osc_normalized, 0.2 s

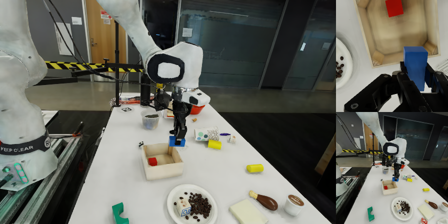R 500 14 113, -2 -1 -100, 6 100 -1, 29. Camera 351 -505 463, 18 90 -40, 98 -16 9

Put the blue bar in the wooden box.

[-0.043, -0.021, -0.023, -0.002, 0.002, 0.061, 1.00]
